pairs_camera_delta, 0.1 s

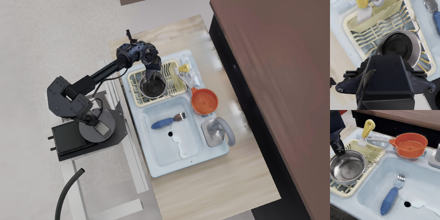R -42 -126 972, 14 31 94, -16 95 -28, 29. Camera 1036, 0 -28 -96

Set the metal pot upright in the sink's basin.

position x=+3 y=-8 z=+0 rotation rx=-0.4 ry=+1.1 rz=+1.8 grip=-1
